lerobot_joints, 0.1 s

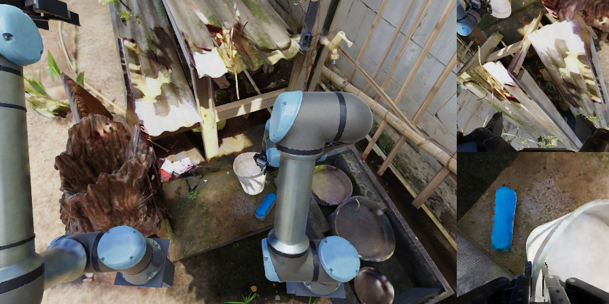R joints 91 -55 122 -151 -87 30, 457 -147 177, -12 6 -99, 48 88 -1, 12. L joints 97 -116 82 -99 -112 3, 374 386 956, 67 -29 -68, 16 96 -24, 88. Camera -163 -15 1269, 55 4 -83, 5 -100 -1
{"right_j1.pos": 91.2, "right_j2.pos": -54.5, "right_j3.pos": 122.1, "right_j4.pos": -151.0, "right_j5.pos": -87.2, "right_j6.pos": 30.4, "right_grip.pos": 14, "left_j1.pos": 96.8, "left_j2.pos": -116.1, "left_j3.pos": 81.8, "left_j4.pos": -99.0, "left_j5.pos": -111.8, "left_j6.pos": 2.8, "left_grip.pos": 100}

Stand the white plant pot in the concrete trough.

{"right_j1.pos": 91.7, "right_j2.pos": -55.9, "right_j3.pos": 122.6, "right_j4.pos": -151.6, "right_j5.pos": -87.9, "right_j6.pos": 30.9, "right_grip.pos": 0, "left_j1.pos": 96.8, "left_j2.pos": -116.1, "left_j3.pos": 81.8, "left_j4.pos": -99.0, "left_j5.pos": -111.8, "left_j6.pos": 2.8, "left_grip.pos": 100}
